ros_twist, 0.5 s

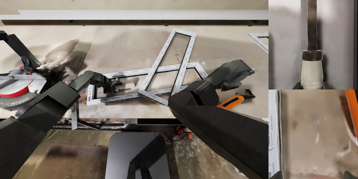R 505 -496 162, 6 -33 -94, -99 -16 0, 59. L 557 179 21, 7 -40 -92, -99 -17 0, 22. Base. Camera 217 27 626, 50 0 -87, 0 -100 0

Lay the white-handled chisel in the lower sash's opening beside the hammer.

right_twist: {linear: {x: 0.000, y: 0.000, z: 0.000}, angular: {x: 0.00, y: 0.00, z: 0.00}}
right_gripper: {position: 0.060}
left_twist: {linear: {x: 0.005, y: -0.006, z: -0.003}, angular: {x: 0.01, y: 0.00, z: 0.00}}
left_gripper: {position: 0.000}
cmd_vel: {linear: {x: 0.000, y: 0.000}, angular: {z: 0.002}}
